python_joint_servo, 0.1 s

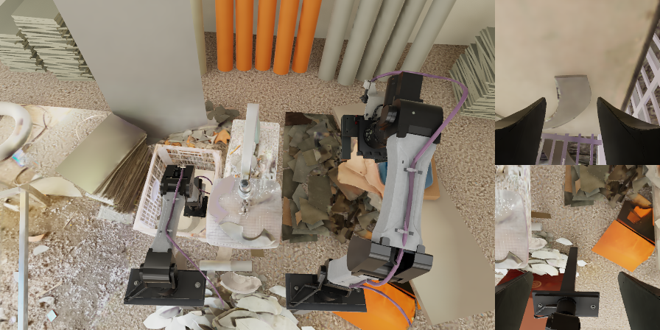R joints -11 86 109 -88 -6 -10, 274 -271 814, 43 2 -90, 0 -100 -2, 87. L joints 0 191 103 11 -6 4, 369 252 99, 23 10 -97, -3 -99 -11, 52. Camera -123 7 1436, 50 0 -86, 3 -100 1
right.servo_j([-0.195, 1.505, 1.909, -1.535, -0.108, -0.171])
right.gripper.move(0.087)
left.servo_j([0.009, 3.330, 1.795, 0.193, -0.100, 0.062])
left.gripper.move(0.052)

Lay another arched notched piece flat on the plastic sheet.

left.servo_j([0.011, 3.268, 1.767, 0.167, -0.090, 0.060])
left.gripper.move(0.053)
